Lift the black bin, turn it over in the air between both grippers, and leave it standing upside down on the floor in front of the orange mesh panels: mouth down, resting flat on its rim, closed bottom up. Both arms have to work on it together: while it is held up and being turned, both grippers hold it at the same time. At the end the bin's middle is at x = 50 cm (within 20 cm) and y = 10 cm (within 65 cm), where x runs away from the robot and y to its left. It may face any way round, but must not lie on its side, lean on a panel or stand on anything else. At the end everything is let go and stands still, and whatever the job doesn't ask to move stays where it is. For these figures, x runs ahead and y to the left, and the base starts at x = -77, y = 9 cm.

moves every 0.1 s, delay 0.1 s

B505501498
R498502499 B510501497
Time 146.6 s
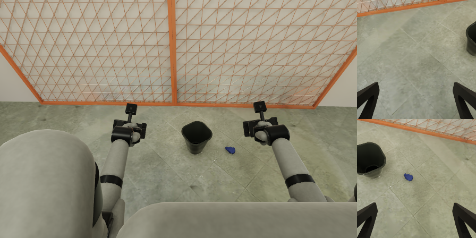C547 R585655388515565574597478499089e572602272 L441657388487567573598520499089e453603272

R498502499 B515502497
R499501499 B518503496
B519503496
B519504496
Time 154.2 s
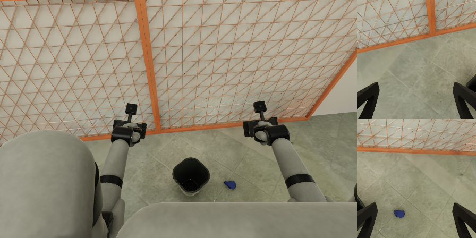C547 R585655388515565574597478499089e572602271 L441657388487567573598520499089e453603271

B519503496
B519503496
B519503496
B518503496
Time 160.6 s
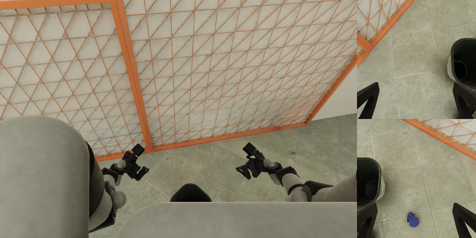C547 R575699362455575549572498569089e571597283 L450699362545575549572502431089e453597283

R492520493501494503500 L508519493500506497500
R494526488500493502500 L504525488500507498500
R498521491500494502500 L500521490500505498500
R498527486499493501500 L504527487500506498500
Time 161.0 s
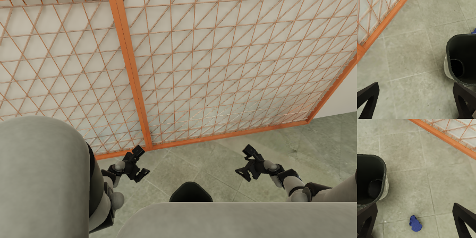C547 R571698360449573546566499575089e571597282 L453698359552573545566500425089e453597282

R498521491500494502500 L503521491501505498500
R499515494500497502500 L501515494500503499500
R498520490500496501500 L502519491500504499500
R499517493501495502500 L502515495501505498500
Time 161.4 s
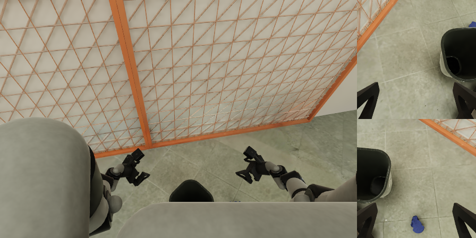C547 R570697358445571544562500578089e572598281 L454698356555572543563499422089e452598281

R498526486501494502500 L503522491502506498500
R501523490501495503500 L501520493502505497500
R499528486500495502500 L504527488501506498500
R501522492501495502500 L501521493501505498500
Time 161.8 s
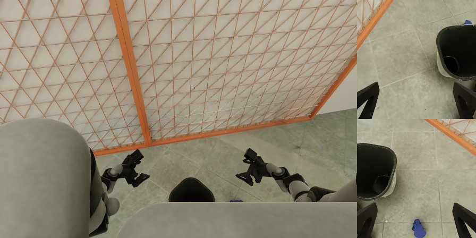C547 R569695355439568540555500583089e573597280 L455696354561568540556499417089e450597280

R501514495500497502500 L501514495500503498500
R499519491501497501500 L502518492501504499500
R500517493502496503500 L502516494502505498500
R499526487501495503500 L504525489501506497500
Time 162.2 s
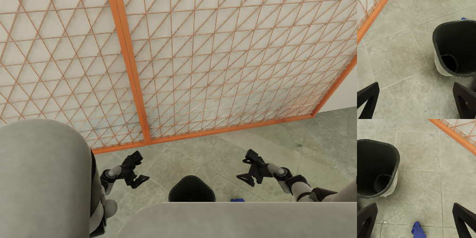C547 R568694353435566538550500586089e574598279 L456694352565566538551499414089e449598279

R502523491501496503500 L501522492501505497500
R499528487500495502500 L503527488501505497500
R501523492501495503500 L500521494502504497500
R502515494500497502500 L499514497501502498500
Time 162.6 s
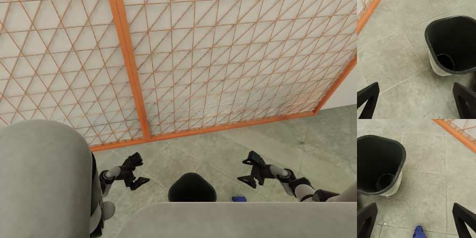C547 R567691350430562535544500590089e575597278 L458692349571562534544498410089e448597278

R500520490500497501500 L500519493501502499500
R500517493501497503500 L500516494502504497500
R497525489501496503500 L503524490502505497500
R500523491501496503500 L501522493501504496500
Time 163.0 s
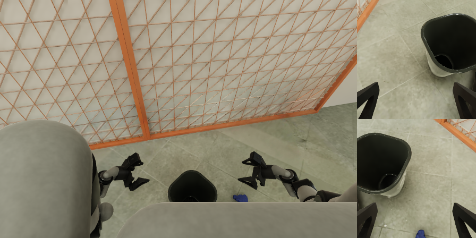C547 R566689348427559533540499591089e576598278 L458690347574559532540500408089e448598278

R498527488501495503500 L502527489501504497500
R501522492502495504500 L499522494502504496500
R502515495501497503500 L498515497501502497500
R500521492500498501500 L501519494501502498500
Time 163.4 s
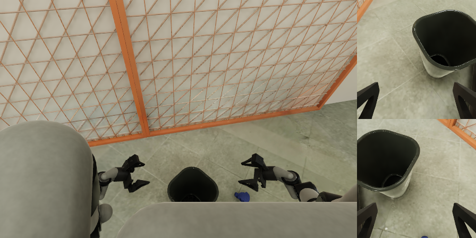C547 R565687345422555529535500594089e576598277 L459687345578555529535499406089e447598277

R500518495501496503500 L501518495502504496500
R496524490501496503500 L504523491501504497500
R500523493502495505500 L500522495502504495500
R498526489501496503500 L504526490501504496500
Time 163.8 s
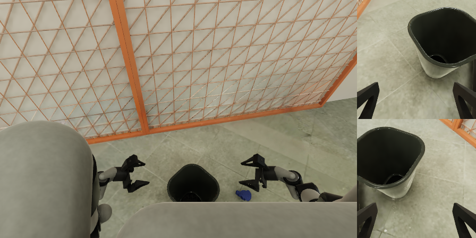C547 R563684343418551526530500595089e577598277 L461684343582551525530500405089e447598277

R502523494502495505500 L500523495502504495500
R496526491500496504500 L505526491500504495500
R498522494501496504500 L502521495501504495500
R501516498501496504500 L500515498501503495500
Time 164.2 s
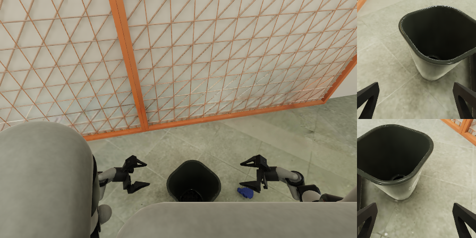C547 R562681341415547523525499597089e577598276 L462682341586547522525500403089e447598277

R497521494500496504500 L503521495501503496500
R499520496501496505500 L501519497501504496500
R495523494501496504500 L505522495501504495500
R497520496502496505500 L503519498502503495500
